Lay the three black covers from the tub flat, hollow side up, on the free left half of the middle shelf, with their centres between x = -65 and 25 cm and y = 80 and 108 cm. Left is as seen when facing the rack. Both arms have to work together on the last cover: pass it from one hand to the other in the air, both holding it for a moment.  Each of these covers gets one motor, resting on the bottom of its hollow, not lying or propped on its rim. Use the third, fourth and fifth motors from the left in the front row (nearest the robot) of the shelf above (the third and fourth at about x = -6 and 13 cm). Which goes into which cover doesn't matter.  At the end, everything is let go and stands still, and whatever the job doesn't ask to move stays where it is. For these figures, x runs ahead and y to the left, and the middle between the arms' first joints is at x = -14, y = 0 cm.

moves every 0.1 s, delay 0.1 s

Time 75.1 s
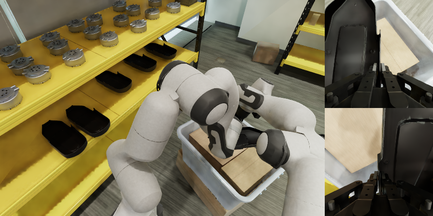C546 R596734439466594493509496400006e598631332 L592736404555583507508503400007e521593356

hold
hold
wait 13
R499499501500500500530
R499499501500500500530
R500499501500500500530
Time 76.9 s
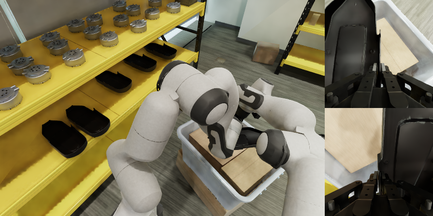C546 R596734438466594493509496401012e598631332 L592737403555583506508503400007e521593356

R501501500499501500517 L501497502
R502503499499501500505 L504495503
R502503499 L505495504
R502504500 L505495504
R502504500 L505495504
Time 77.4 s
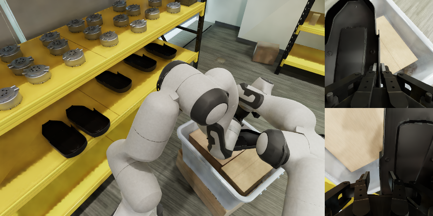C546 R595733439466594493508495400036e598631332 L591737403555583506508502400007e521593356

R502504500 L504496503
R502503500 L502498502
R501503500
hold
R500488501
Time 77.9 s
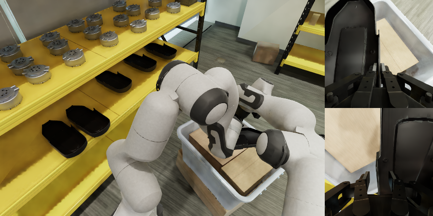C546 R596734438466594492508495400036e598631332 L592736404556583507508503400007e521593356

R500474502
R504461499
R507451494
R517452485
R527457476
